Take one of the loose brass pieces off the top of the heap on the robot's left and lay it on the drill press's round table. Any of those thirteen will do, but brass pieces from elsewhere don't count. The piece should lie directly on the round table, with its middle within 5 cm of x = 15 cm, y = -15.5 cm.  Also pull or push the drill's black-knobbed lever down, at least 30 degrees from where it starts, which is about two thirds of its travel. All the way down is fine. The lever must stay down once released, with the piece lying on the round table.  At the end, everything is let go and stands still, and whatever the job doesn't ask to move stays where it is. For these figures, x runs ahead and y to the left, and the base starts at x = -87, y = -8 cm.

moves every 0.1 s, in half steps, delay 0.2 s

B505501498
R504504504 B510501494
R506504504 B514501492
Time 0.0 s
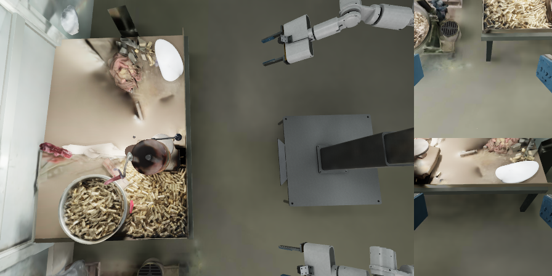C581 R559753381424564497498502600094e689703387 L570761174429570497498502600094e695703172 E500552

R504502504 B518502490
R502502504 B518502489
R502502502 B519503489
R504502502 B519503489
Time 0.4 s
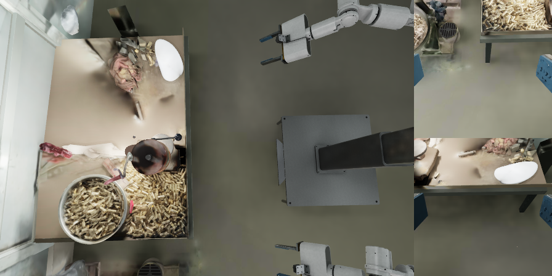C581 R557753382424564498499502600094e687703387 L565761175429570498499502600094e691703172 E500552

R504502504 B519503489
R502502504 B519502489
B518502489
R504502502 B518502489
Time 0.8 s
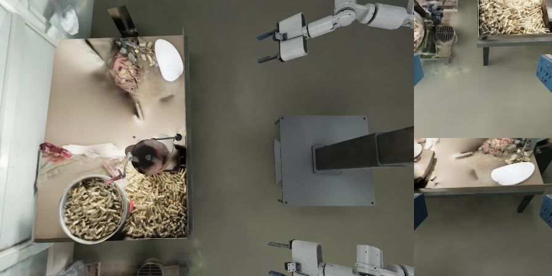C581 R554753385424564500501502600094e684703386 L558761177429570499501502600094e684703172 E500552

R504502502 B518502489
R502502504 B518503489
R502502504 B519503489
R504502502 B519503489
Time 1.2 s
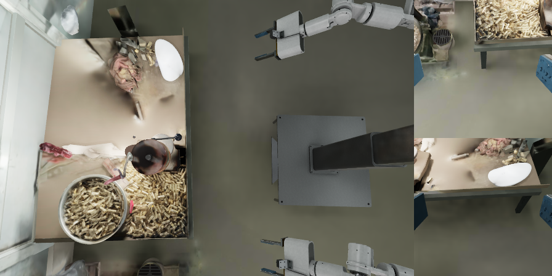C581 R552753387424564501503502600094e682703386 L551761179429570501503502600094e677703172 E500552

R504502502 B519502489
R502502504 B519502489
R502502504 B518502489
R504502502 B518502489
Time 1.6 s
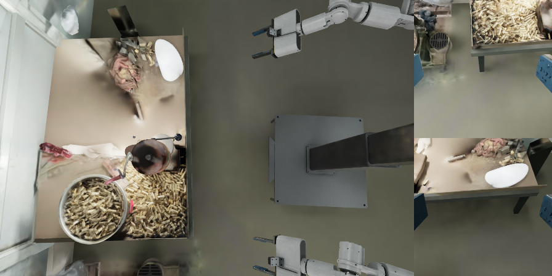C581 R549753390424564503505502600094e679703386 L544761182429570502505502600094e669703172 E500552

R504502502 B518502489
R502502504 B518502489
R502502504 B519502489
R504502502 B519502489
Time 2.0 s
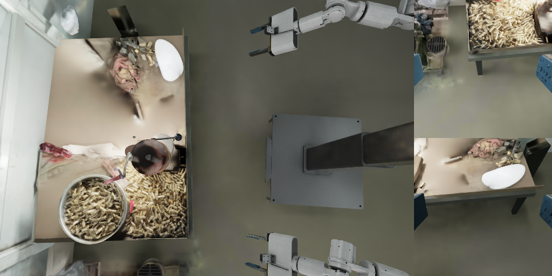C581 R546753392424564504507502600094e676703386 L537761185429570504507502600094e662703172 E500552

R504502502 B519502489
R502502504 B519502489
R502502504 B518502489
R504502502 B518502489
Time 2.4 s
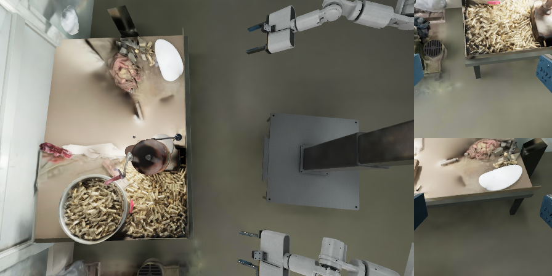C581 R544753395424564506509502600094e674703386 L530761187429570505509502600094e655703172 E500552

R504502502 B518502489
R504502504 B519502489
R502502504 B519501489
R502502502 B519501489
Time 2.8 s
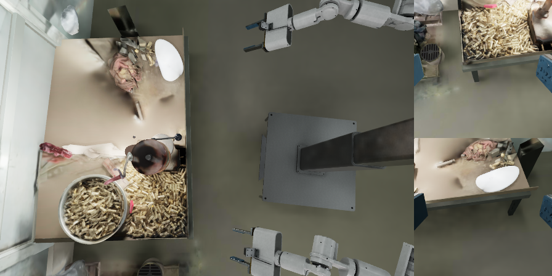C581 R541753397424564508512502599094e671703385 L523761190429570507511502599094e648703172 E500552

R502502502 B519501489
R504502503 B519501489
R505502503 B519501489
R504502501 B518501489
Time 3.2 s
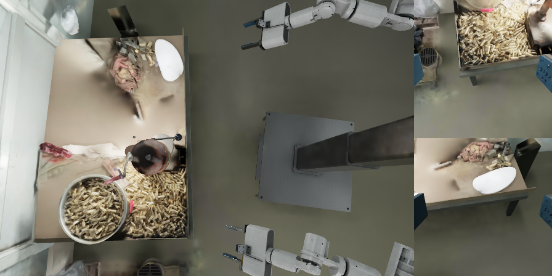C581 R539753400424564509514502599094e668703385 L517761193429570508513502599094e641703172 E500552

B518501489
R503502504 B518501489
R503502504 B519501489
R503502504 B519501489
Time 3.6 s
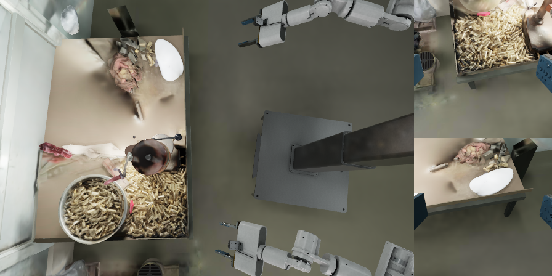C581 R536753403424564511516502599094e665703385 L510761196430570510515502599094e633703173 E500552

R505502503 B519501489
R504502501 B519501489
R502502502 B519500489
R502502502 B519500489
